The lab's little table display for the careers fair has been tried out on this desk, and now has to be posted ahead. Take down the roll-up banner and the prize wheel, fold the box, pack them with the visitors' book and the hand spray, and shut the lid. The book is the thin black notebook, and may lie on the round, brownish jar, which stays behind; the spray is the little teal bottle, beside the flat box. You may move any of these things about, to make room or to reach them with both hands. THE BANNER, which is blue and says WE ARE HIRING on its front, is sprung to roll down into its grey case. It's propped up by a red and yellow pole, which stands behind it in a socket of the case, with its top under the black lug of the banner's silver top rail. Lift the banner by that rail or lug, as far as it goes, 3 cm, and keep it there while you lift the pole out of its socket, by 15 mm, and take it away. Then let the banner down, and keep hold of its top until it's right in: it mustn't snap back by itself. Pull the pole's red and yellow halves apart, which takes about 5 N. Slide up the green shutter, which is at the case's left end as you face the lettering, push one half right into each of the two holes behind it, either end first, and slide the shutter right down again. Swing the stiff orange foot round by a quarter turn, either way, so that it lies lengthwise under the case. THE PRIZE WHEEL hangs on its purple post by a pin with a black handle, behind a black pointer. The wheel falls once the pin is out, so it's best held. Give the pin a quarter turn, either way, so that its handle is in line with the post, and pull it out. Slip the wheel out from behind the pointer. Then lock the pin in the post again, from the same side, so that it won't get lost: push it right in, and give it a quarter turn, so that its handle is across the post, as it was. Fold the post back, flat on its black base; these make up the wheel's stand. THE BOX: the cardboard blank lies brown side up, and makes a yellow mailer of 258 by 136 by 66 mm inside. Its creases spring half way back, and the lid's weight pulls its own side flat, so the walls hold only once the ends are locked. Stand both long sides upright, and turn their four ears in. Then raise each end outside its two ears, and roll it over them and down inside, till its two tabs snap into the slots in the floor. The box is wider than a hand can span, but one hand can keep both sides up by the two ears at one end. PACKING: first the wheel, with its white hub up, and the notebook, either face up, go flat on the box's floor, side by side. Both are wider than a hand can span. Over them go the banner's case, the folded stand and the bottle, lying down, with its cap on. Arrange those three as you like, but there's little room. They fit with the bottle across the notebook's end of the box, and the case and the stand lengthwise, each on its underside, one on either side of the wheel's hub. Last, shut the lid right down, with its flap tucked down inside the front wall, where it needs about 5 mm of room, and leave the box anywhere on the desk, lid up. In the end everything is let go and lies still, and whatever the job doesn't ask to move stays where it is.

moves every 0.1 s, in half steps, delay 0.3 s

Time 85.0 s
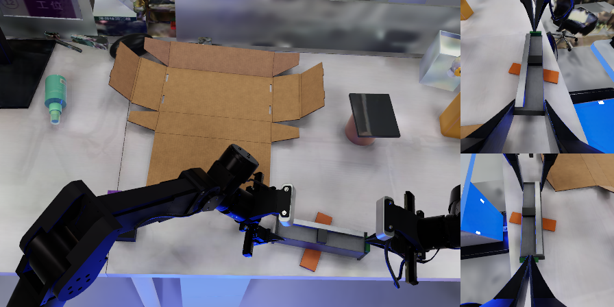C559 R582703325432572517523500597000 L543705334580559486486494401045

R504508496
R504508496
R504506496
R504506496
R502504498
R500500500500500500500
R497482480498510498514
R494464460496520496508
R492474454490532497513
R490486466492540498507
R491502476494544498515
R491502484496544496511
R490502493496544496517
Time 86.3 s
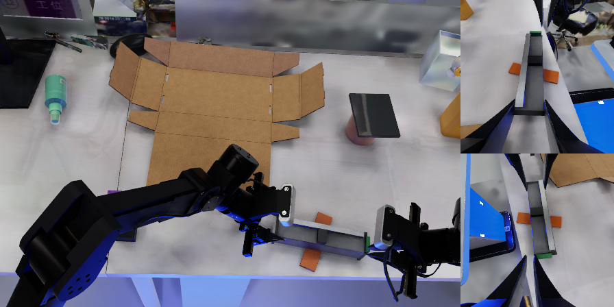C559 R581701319437575520532502595011 L543705334580559486486494401045

R486502497494544496512
R484502501494544496516
R484502501496546496511
R484502503496546498515
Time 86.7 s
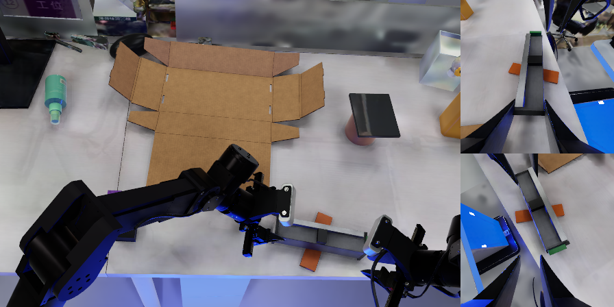C559 R579704312449580532559505581033 L543705334580559486486494401045

R484500505496546498510
R484502505496544498511
R482502505496544496507
R482502507494546496509
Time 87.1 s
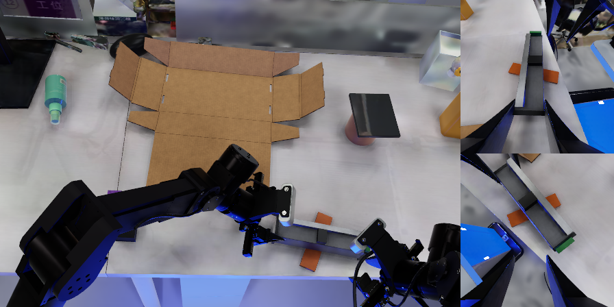C559 R576706309463584540579505562051 L543705334580559486486494401045

R482502507496546498507
R481504511496546498509
R479504513496546498506
R477502519496546496500
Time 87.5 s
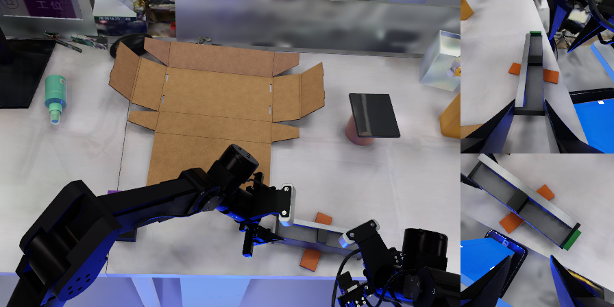C559 R573708308479588543592503539063 L543705334580559486486494401045

R475504521496546496500
R467504530496546498500
R462504538498544500500
R472498532502530500500
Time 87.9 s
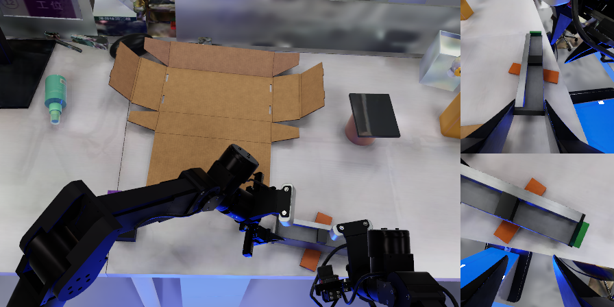C559 R569711308493590542599500517070 L543705334580559486486494401045

R473496527504516502500
R473496527504506504500
R469496528504504504500
R473494525504502504500
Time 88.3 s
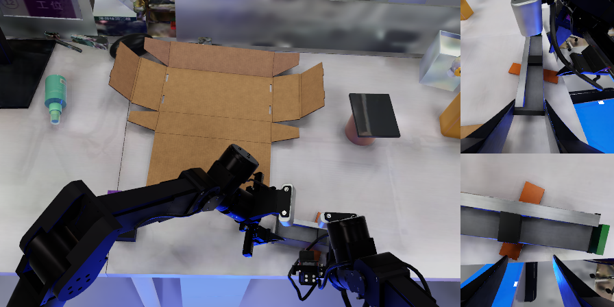C559 R562713311506592538600497492070 L543705334580559486486494401045

R477494521
R481496517
R487498515
R491502511
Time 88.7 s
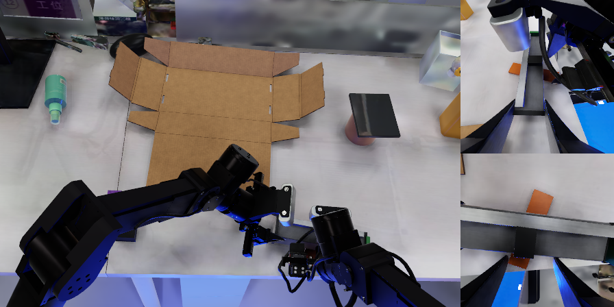C559 R559714314507592539599497490070 L543705334580559486486494401045

R494504508
R494502506
R494500506
R496500504
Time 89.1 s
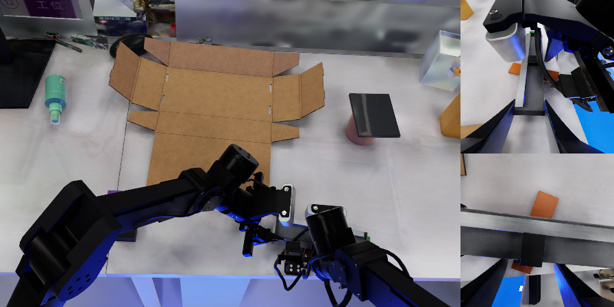C559 R557715316507592539599497490070 L543705334580559486486494401045

R496500502
hold
hold
hold
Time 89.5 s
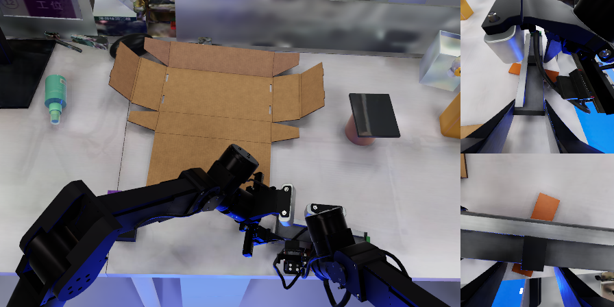C559 R557716317506591540599498490070 L543705334580559486486494401045

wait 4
R504500492500502502500
R509500486
R517500477
R523500473496504500500
R529500474
R531500476498504498500
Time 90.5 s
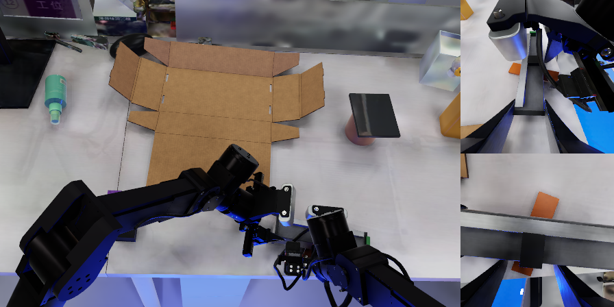C559 R557716316505591541599499489070 L543705334580559486486494401045

R537502476498504494500
R541502478496504494500
R545502484496504494500
R551502485496504492500
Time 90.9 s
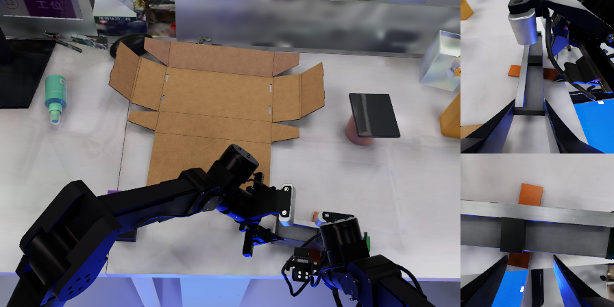C559 R560716312504591541599502487071 L543705334580559486486494401045

R556502491497506490500
R558502495497508488500
R558502501501508488500
R560502507505510486500
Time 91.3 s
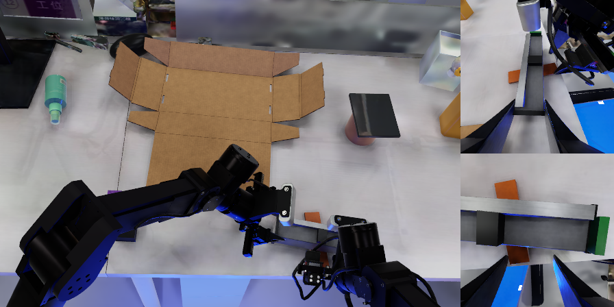C559 R565715311502591541599504487071 L543705334580559486487494401045

R559502513507510486500
R557502517509510484500
R553502521509510484500
R547502524507510484500
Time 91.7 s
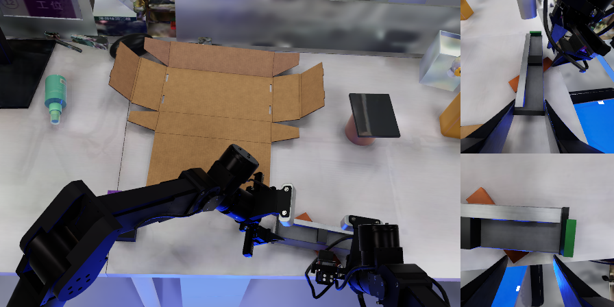C559 R571715311501591542599505485071 L543705334580559486487494401045

R500500500500500500500
R500500500500500500500
R487502483
R493500488
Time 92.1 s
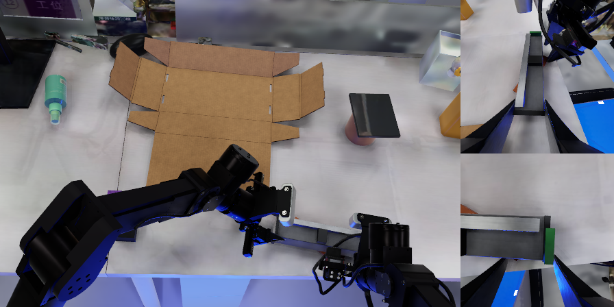C559 R575716313504590544598504483071 L543705334580559486487494401045

R495500490
R498502494
R498500494
R498500494
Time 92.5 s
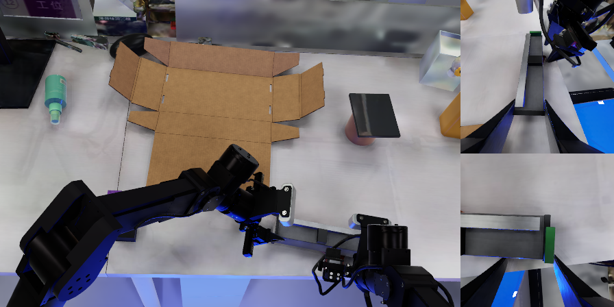C559 R574716313504590544598503483071 L543705334580559486487494401045

R498502494
hold
hold
R502490492500502498500
R505478488502504494500
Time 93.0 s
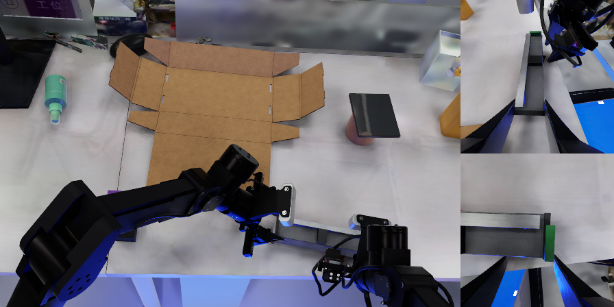C559 R574716312504590544598504483071 L543705334580559486487494401045

R516474491503506490500
R522474499507508488500
R524484507508506492500
R523494513506502494500
R521498515506500496500
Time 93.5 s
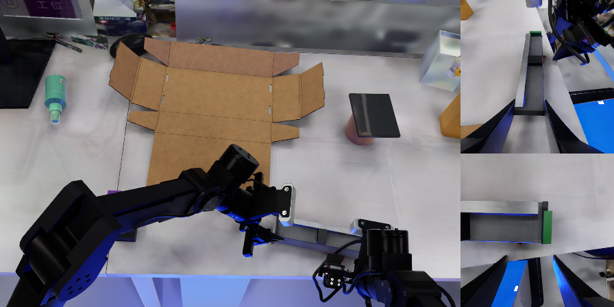C559 R575713309507591542598502481071 L543705334580559486487494401045

R513494517508498496500
R507492518508498498500
R505492516508498498500
R505492516506498498500
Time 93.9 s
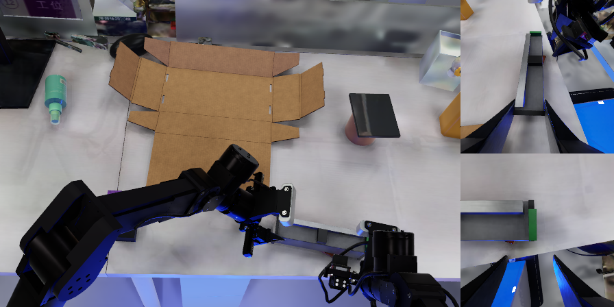C559 R578713308510590542598499478071 L543705334580559486487494401045

R505492516506498496500
R505490516508498496500
R505490514506500498500
R505494510
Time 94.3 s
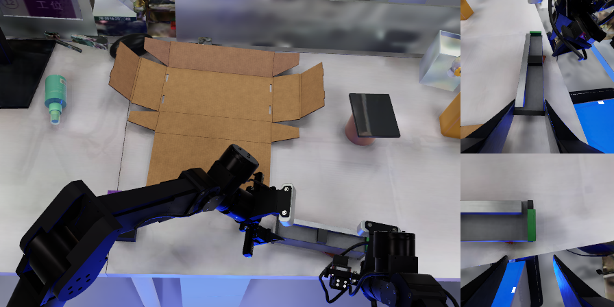C559 R578714308509590542598500479071 L543705334580559486487494401045

R502496504
hold
hold
hold
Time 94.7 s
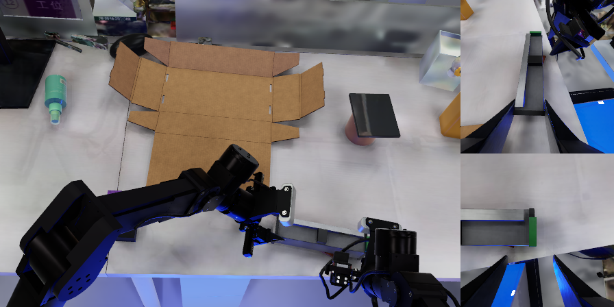C559 R578713310510589544598500479071 L543705334580559486487494401045

hold
R504506504
R506510508502500498500
R507514512
R509516512504500498500
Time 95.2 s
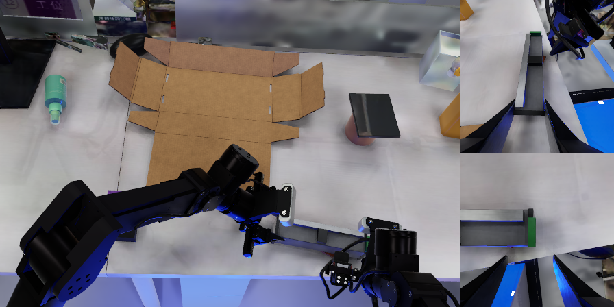C559 R578713310510589544598499479071 L543705334580559486487494401045

R506514506
R502512504
R500508506
R502506508
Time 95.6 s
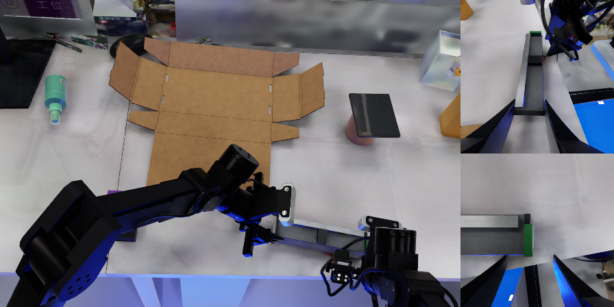C559 R579715312511588546598499479071 L543705334580559486487494401045

R502506506
R500506506
R500506508
R500508508
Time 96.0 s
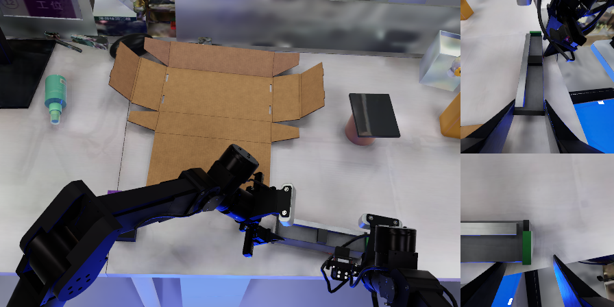C559 R580715314512588547598499479071 L543705334580559486487494401045

R501506512
R503506514
R503506512
R502506508 L502498496
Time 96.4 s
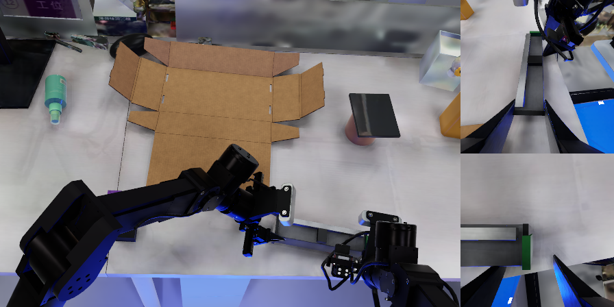C559 R580715315511588546598498479071 L543705334580559486487494401045

R500500500500500500500 L502498496
R500500500 L502500494
L502500496
L502498496
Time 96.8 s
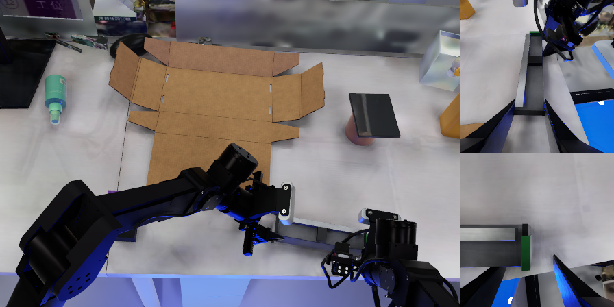C559 R580715316511589545598498480071 L543705334580559486488494401045

L502498496
L500500496
L500500496
L500500496
L502500496
R495474474500494496500
R489448450500488492500
R492458458499476484500
R495486478497468476500
R496498496499464474500
R498494504501462472500
R498492508503462472500
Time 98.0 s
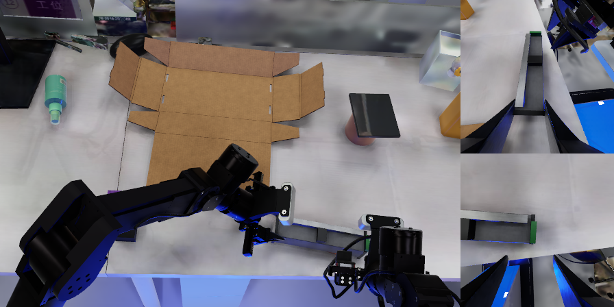C559 R579708311512587548599495486071 L543705334580559486487494401045

R499492510503462472500
R499492510503462474500
R497492510503460474500
R497492510503460472500
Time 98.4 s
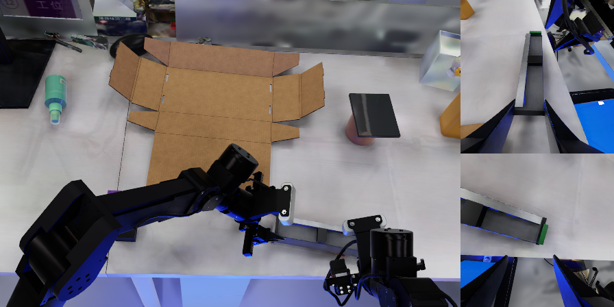C559 R579707311514585551597479509071 L543705334580559486487494401045

R497492510503460472500
R499492510503462472500
R497492510503462474500
R497492510503462474505
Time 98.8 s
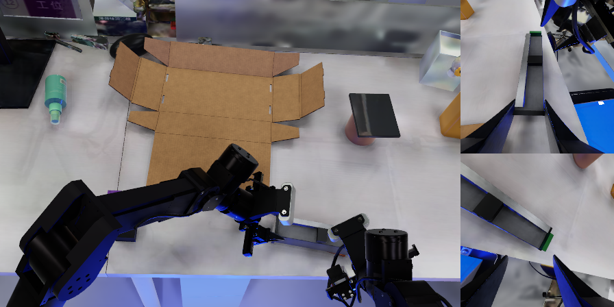C559 R579705314515581556586462533071 L543705334580559486487494401045

R497492510503462474505
R497492510503462472500
R495490510505460472500
R495490512505460472500
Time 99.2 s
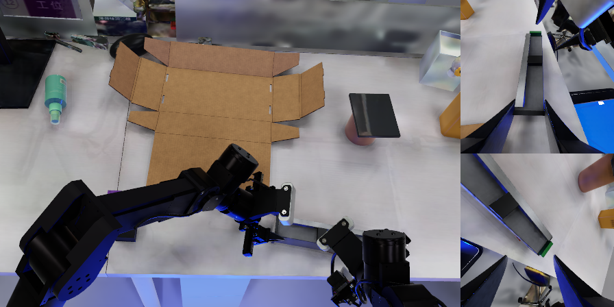C559 R579704317513578561569449551074 L543705334580559486487494401045

R495490512503460474500
R495492512503460474500
R493492510503460474500
R489500511503470482500
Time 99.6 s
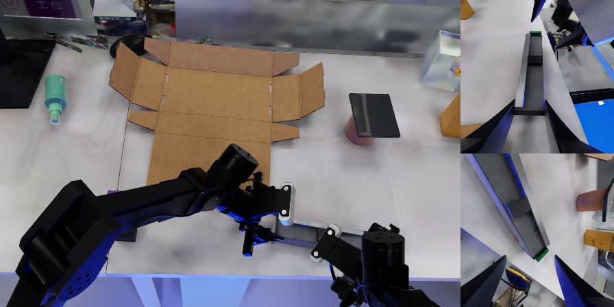C559 R579702319511575565546438563075 L543705334580559486487494401045

R487506511501482490500
R487510511502488494500
R486508509502490496500
R486506509502492496500
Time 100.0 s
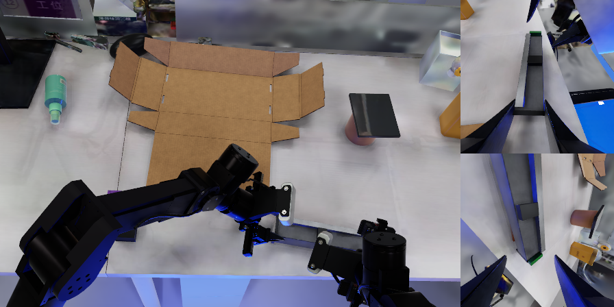C559 R578700321509573568525432569075 L543705334580559486487494401045

R486508509502492496500
R490508509500494496500
R496504506
R498498504
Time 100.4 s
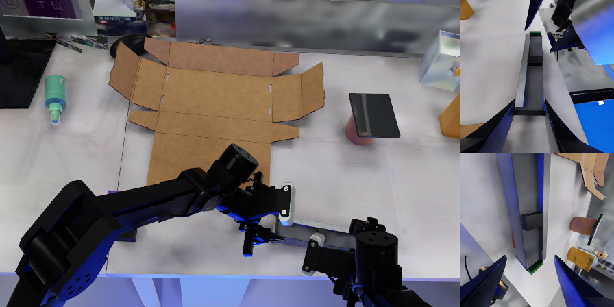C559 R575702323506572569518431570075 L543705334580559486487494401045

R498496504
R498496502
R498496502
R500496502
